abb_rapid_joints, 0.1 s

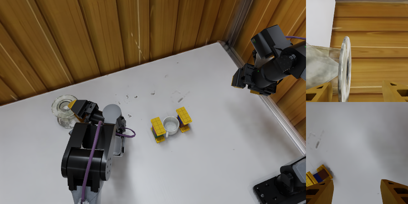R joints 5 79 72 -63 0 40, 300 -285 193, 34 3 -94, -54 -81 -22, 49. L joints -25 135 60 76 -73 -91, 477 262 95, 67 74 0, -3 2 100, 49. Camera 5 145 803, 49 -19 -85, -36 -93 0
T_ROB_R: MoveAbsJ [4.7,78.9,72.2,-63.4,-0.2,40.3], vmax, fine, tool0;
T_ROB_R: g_MoveTo 49.3;
T_ROB_L: MoveAbsJ [-25.1,135.5,60.2,75.8,-72.6,-91.5], vmax, fine, tool0;
T_ROB_L: g_MoveTo 49.2;

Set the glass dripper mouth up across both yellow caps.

T_ROB_L: MoveAbsJ [-24.9,136.7,60.7,73.8,-70.9,-92.3], vmax, fine, tool0;
T_ROB_L: g_MoveTo 50.1;
